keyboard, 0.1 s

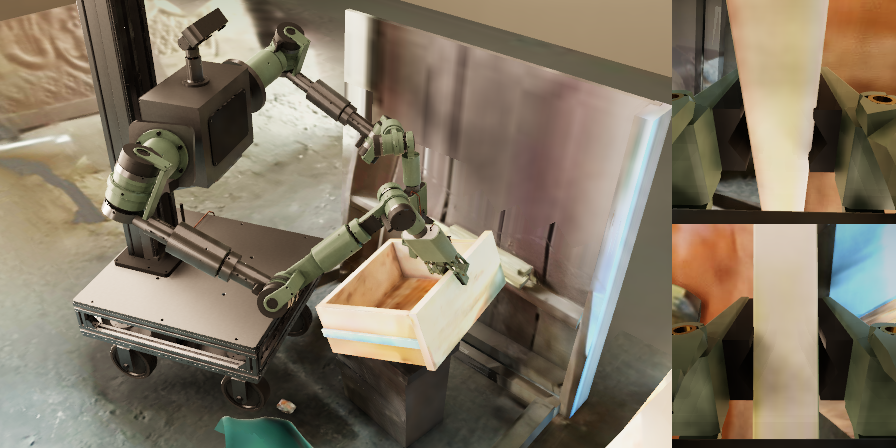R 295 1086 1354, 54 83 17, 75 -38 -54, 21. L 227 1189 1609, 11 99 -7, -58 1 -82, 20. Camera 1714, 0 56 83, 100 0 0

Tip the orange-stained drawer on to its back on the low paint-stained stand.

R> a3 r13 k2 q1 l3 x21 L> a1 r2 s6 k2 q1 l3 x20
